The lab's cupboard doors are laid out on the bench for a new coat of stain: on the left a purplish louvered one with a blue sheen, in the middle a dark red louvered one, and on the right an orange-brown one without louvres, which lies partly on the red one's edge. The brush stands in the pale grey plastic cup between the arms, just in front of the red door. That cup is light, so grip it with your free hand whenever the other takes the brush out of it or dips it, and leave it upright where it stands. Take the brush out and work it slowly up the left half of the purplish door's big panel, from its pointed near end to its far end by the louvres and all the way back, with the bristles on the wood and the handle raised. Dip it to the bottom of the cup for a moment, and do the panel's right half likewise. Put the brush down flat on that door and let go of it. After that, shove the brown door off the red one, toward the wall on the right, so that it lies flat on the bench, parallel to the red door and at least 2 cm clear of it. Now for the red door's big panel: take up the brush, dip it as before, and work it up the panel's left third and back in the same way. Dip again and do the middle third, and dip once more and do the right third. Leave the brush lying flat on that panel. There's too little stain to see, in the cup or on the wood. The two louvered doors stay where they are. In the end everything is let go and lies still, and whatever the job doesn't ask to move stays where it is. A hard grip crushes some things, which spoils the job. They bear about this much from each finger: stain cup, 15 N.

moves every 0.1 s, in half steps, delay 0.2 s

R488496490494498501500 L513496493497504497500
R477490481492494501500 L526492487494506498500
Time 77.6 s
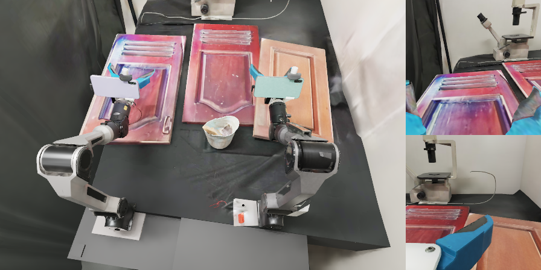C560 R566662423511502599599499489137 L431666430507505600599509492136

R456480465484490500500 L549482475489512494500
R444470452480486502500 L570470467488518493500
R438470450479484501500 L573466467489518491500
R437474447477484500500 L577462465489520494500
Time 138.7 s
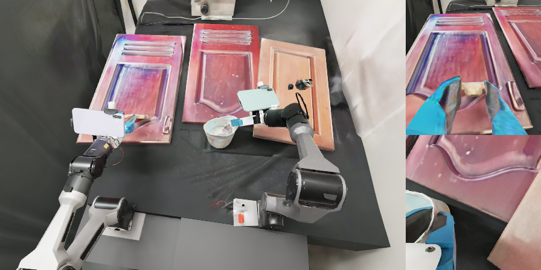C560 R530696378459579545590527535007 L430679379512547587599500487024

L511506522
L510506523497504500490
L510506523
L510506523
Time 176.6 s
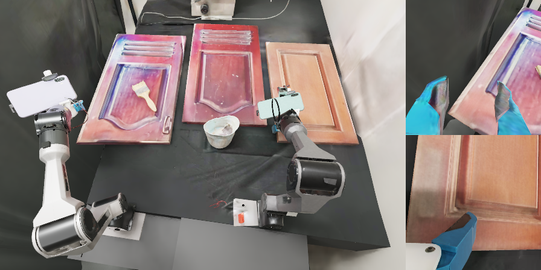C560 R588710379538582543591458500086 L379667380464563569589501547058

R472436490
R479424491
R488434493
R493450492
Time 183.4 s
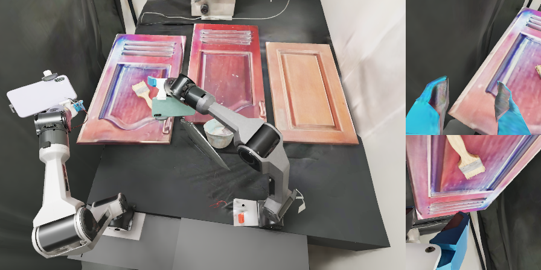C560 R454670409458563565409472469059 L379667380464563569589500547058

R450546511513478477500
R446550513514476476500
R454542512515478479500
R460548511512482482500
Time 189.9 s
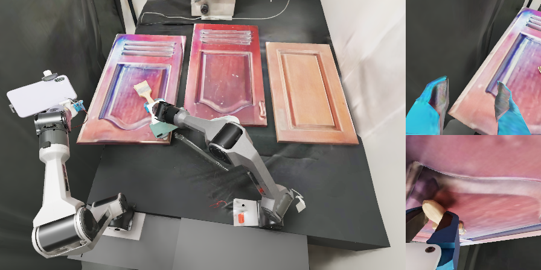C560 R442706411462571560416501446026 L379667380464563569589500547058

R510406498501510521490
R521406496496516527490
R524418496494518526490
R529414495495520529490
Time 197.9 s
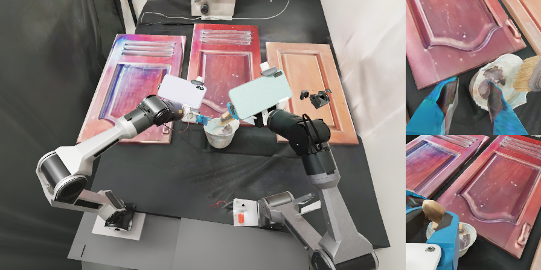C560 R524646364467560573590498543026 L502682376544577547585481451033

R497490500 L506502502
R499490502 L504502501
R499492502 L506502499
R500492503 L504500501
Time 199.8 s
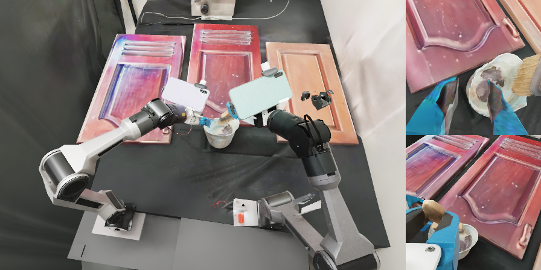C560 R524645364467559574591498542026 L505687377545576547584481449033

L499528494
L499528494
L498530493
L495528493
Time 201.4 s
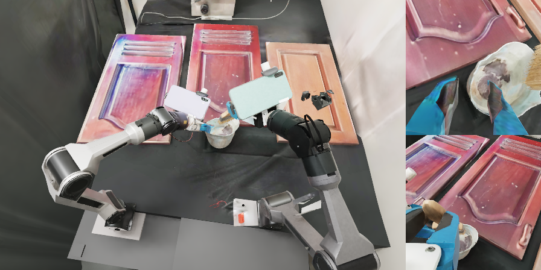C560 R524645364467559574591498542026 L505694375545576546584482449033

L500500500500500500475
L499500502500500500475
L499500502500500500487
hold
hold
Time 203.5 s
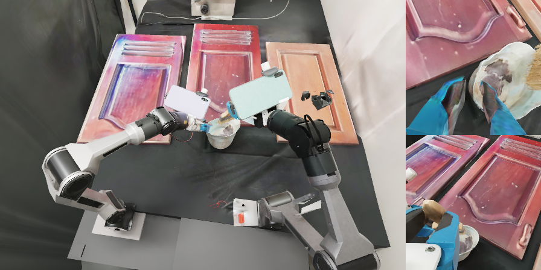C560 R524645364467559574591498542026 L505694375545577546584482449016

L497500500500500500495
L500500500
hold
hold
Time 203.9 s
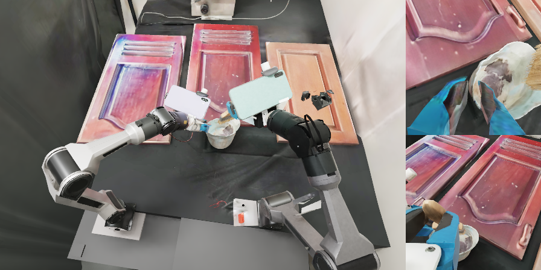C560 R524645364467559574591498542026 L505694375545577546584482448008

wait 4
R496508499
R494514498
R490536500
R488556498
R489576501
R493586505497502500490
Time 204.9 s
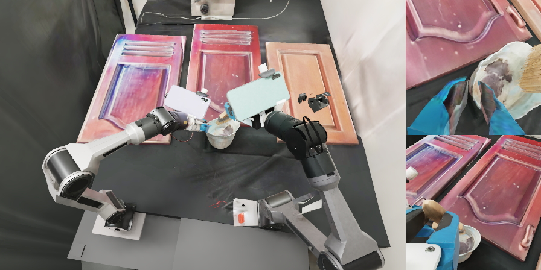C560 R521649364466558574590498543026 L505694375545577546584482448008

R499560504
R498560506
R497564507500500500490
R496552505
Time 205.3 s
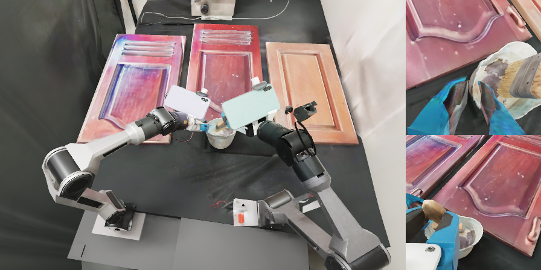C560 R521661365467560573591499542026 L505694375545577546584482448008

R497558503
R495564503
R497552503
R499548502498500499490
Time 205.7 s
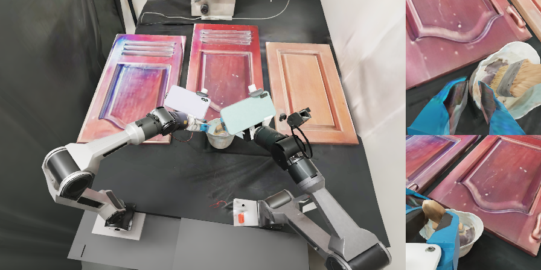C560 R520670366467560573591499542026 L505694375545577546584482448008

R499546504
R499536502
R500536500
R500538500
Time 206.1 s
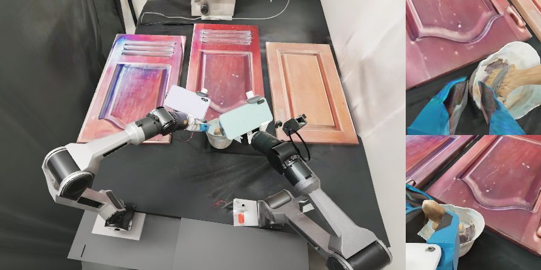C560 R519676366466559574591499542026 L505694375545577546584482448008

R502534501
R503530500
R501526498
R501520498497498497490
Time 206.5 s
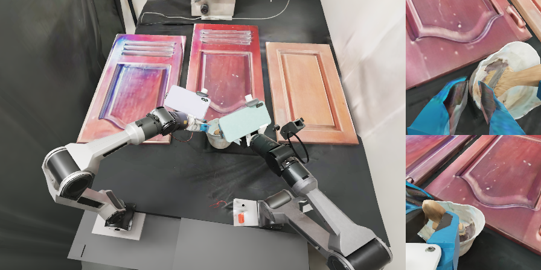C560 R519679367466558574591499542026 L505694375545577546584482448008

R501514498
R503506497
R503496497
R503492497
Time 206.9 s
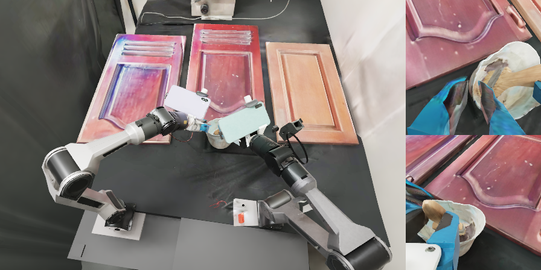C560 R519679367466558574590498543026 L505694375545577546584482448008

R504490495
R504498495
R504506495494502498490
R505510497494502498490
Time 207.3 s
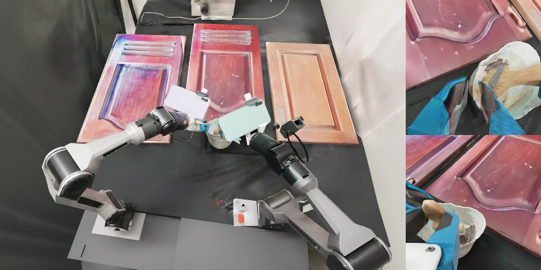C560 R519677367466558574590498544026 L505694375545577546584482448008

R505508497
R504508495
R504510495
R503508497
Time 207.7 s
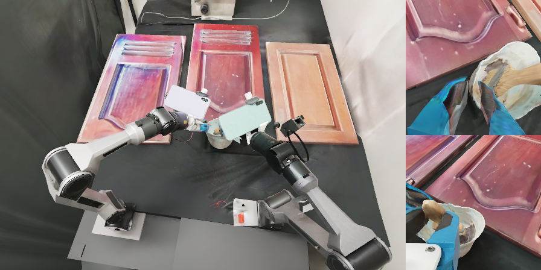C560 R519676367466559573591499542026 L505694375545577546584482448008

R501506498
hold
hold
hold
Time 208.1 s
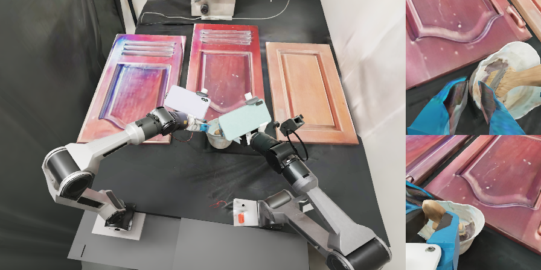C560 R520677366467560573591498542026 L505694375545577546584482448008

hold
R501488498
R501476498 L500500500
R504448495502500501490
R505426491 L500500500
R503442493
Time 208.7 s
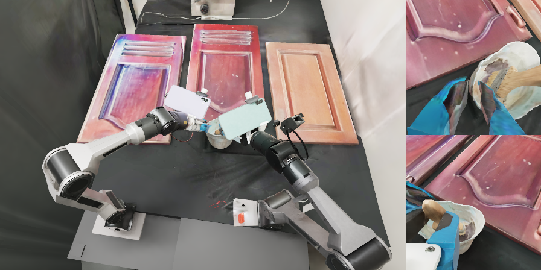C560 R520675366467561572590498543026 L505694375545577546584482448008

R506436492503500503490
R509428489
R509430489
R504422488505500504490
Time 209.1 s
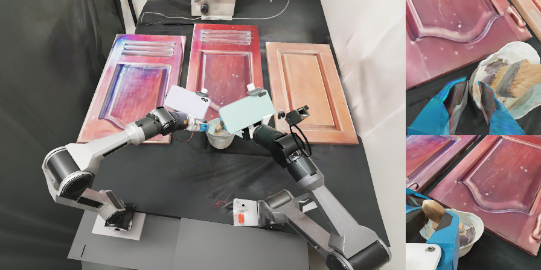C560 R520665366467561572591498542026 L505694375545577546584482448008

R506418487
R504428488
R511426496506504502490
R513428503505506504490
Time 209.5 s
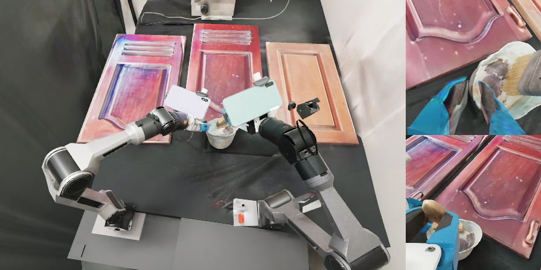C560 R522649364467558574591498542026 L505694375545577546584482448008

R525442523506512505490
R534460540507516503490
R543488555507520503490 L499500502500500500511
R542500562510520503490 L498500499500500500511
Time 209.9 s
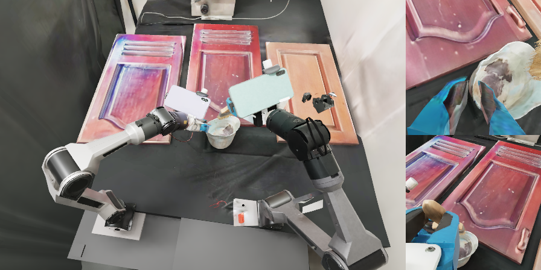C560 R525640367470555578593498536026 L505694375545577546584482448008

R536508567512518504490 L497494500500500500518
R527520568513516506490 L497488500500500500512
R503530564515508504490 L493466502500500500506
R481536562516502505490 L489442504
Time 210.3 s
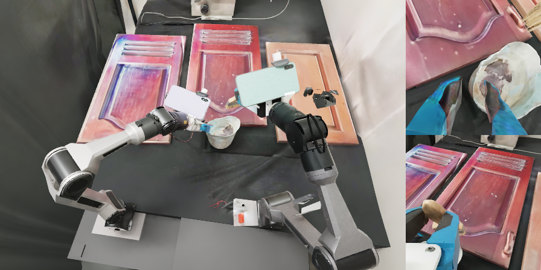C560 R532642378479550584597498526026 L505694375545577546584482448029

R462538559516496505490 L478424511500498500500
R448538558518490507490 L470420515
R460524540515492504490 L475444508499498502500
R464516535510492503490 L459464516500492503500
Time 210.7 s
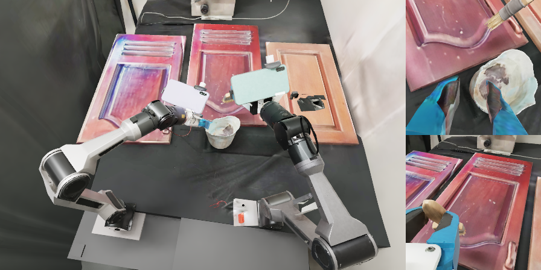C560 R527650386477546586596499527026 L502685377545576547584481450029

R460514534507492503490 L440474523500486503500
R460518534506492502490 L435476527499484502500
R456526532500492500490 L425478535500482500500
R456528532494492498490 L424480537502482501500
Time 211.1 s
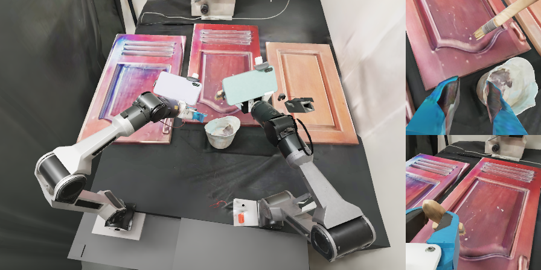C560 R521654392472543586595498531026 L495680381542577549587481455029

R458524533491494498490 L425482535502482501500
R458526536490494497490 L437488527500486503500
R461530533488494496490 L452492518499490502500
R466536526487494494490 L466492511499494502500
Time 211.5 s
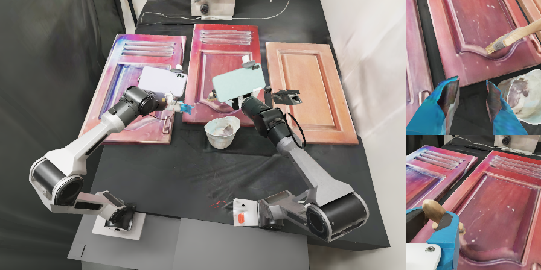C560 R514660397470548582593499535026 L483678388536576554592481465029

R476536517488496496490 L481490505
R484532510493498497490 L492490501
R489526507 L498488499
R492520507497500500490 L500490497
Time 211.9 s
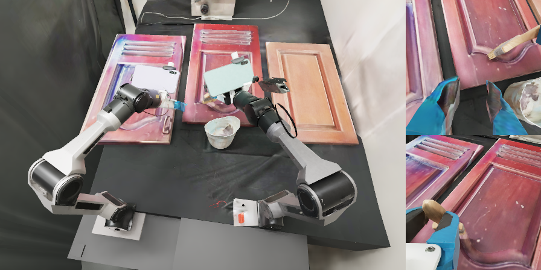C560 R509668401469555578593498538026 L479679390534577554593482469029

R494514508 L500490497
R497510507500500500490 L500492497
R496508505 L498492499
R497508503 L498494499
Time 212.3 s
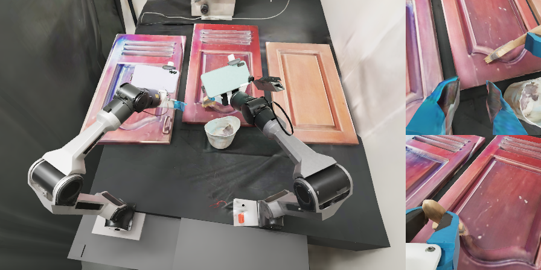C560 R508672401470558576592498538026 L479678389534577554593482468029

R497510503502500501490
R500510503
R500508500
hold
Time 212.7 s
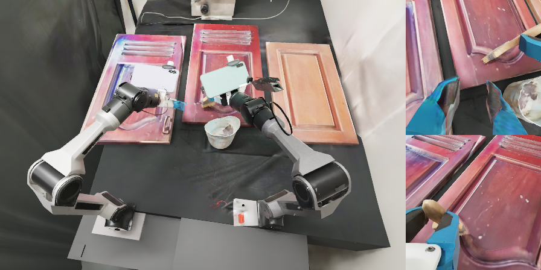C560 R508673402470558576592498538026 L479677389534577554593482468029

hold
hold
hold
hold
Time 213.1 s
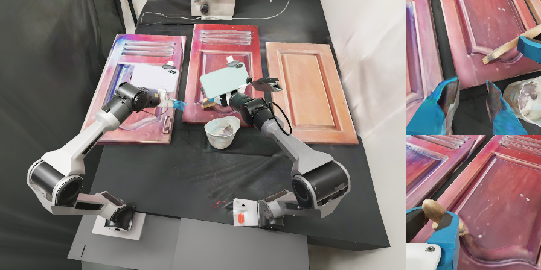C560 R508674402470558576592498538026 L479677389534577554593482468029

hold
hold
hold
hold
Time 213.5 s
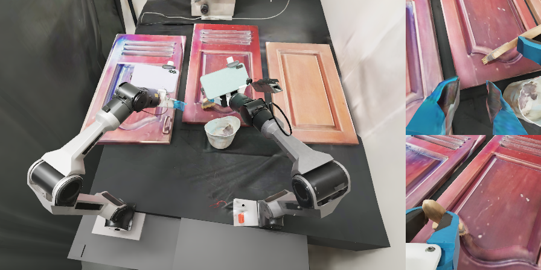C560 R508674402470557576592498538026 L479677389534577554593482468029

R502504501
R502514501
R500520500
R500524500
R500522500
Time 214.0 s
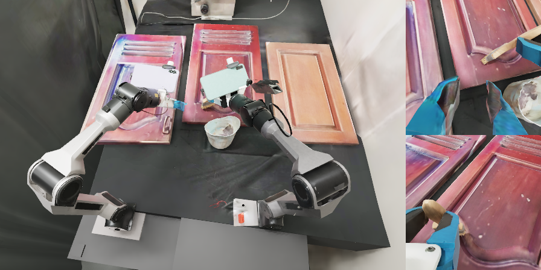C560 R508675402469557576592498538026 L479677389534577554593482468029

R498516509
R497516516
R498516522
R500516523
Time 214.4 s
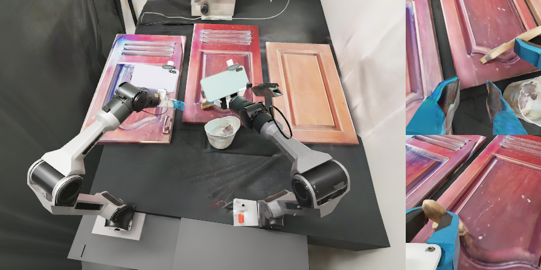C560 R507676403469555577592498539026 L479677389534577554593482468029

R501514524494504498490
R502514523494504498490
R504514524494504498490
R504516514494502498490
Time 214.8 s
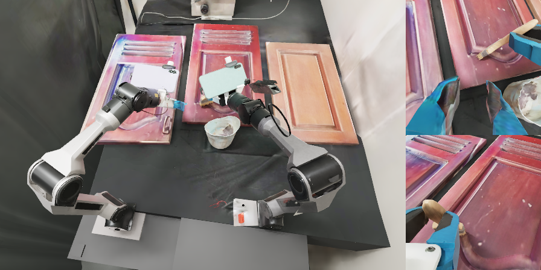C560 R506676407469555578593499538026 L479677389534577554593482468029

R506516515
R505516517
R504516521
R502514523496502499490
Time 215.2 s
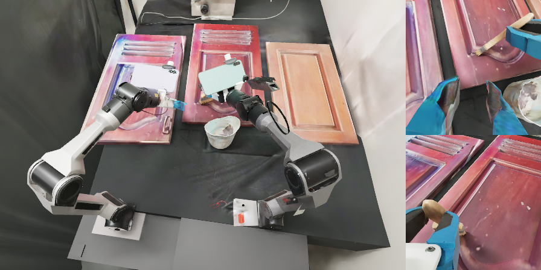C560 R506676410470555578593498538026 L479677389534577554593482468029

R502516523
R502514523496504499490
R504514524496504499490
R505514522496504499490
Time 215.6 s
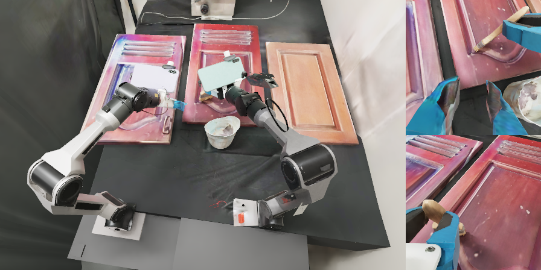C560 R505676414470555578593499537026 L479677389534577554593482468029

R507514523
R508516525497504497490
R508516525497504497490
R508514525496504499490
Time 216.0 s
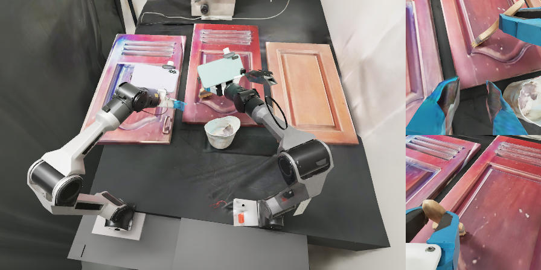C560 R505676417471555579593499536026 L479677389534577554593482468029

R508514525496504499490
R508516525494504498490
R508516522
R508514522496502499490
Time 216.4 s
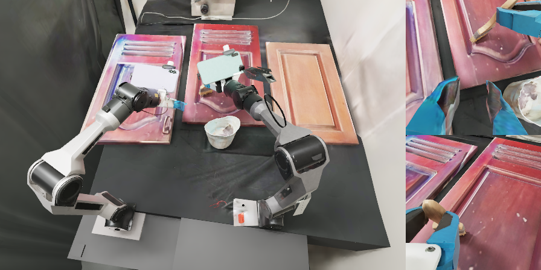C560 R505676422472554579594499534026 L479677389534577554593482468029

R510514523
R510514523497502497490
R508514525
R508514525496504499490
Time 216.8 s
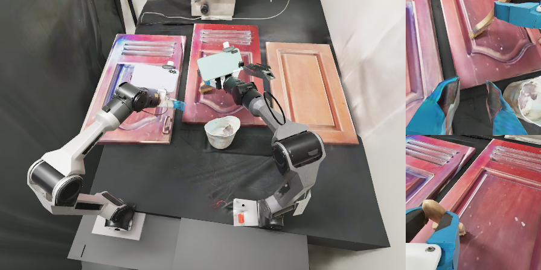C560 R506676425472554579594499534026 L479677389534577554593482468029

R509514520
R509514520496504499490
R509516520
R510514523497504497490
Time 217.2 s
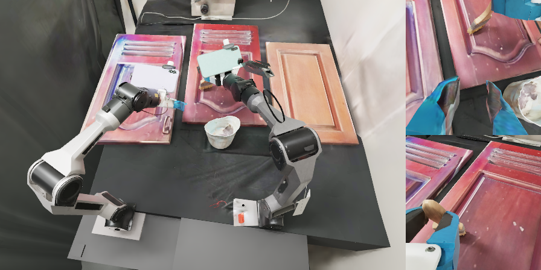C560 R506676429473553580595499533026 L479677389534577554593482468029

R510514523
R510514523
R511514524497504497490
R509514520
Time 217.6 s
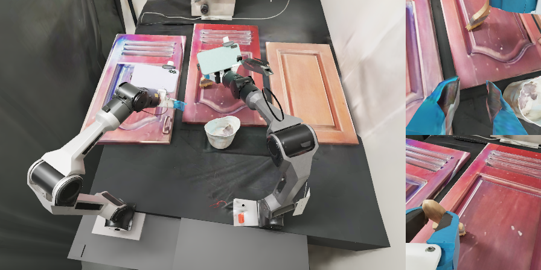C560 R506676433474553581595499532026 L479677389534577554593482468029

R509514520
R511514522
R511514524498502499490
R511514524
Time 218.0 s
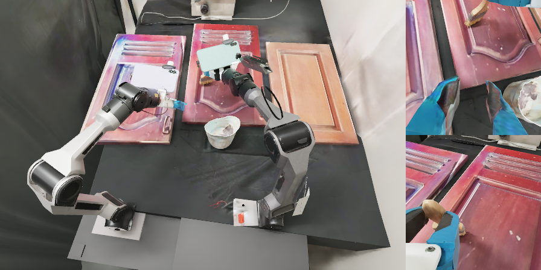C560 R506676437475552581595498531026 L479677389534577554593482468029

R510514523
R508514525497504500490
R509514520
R509514520
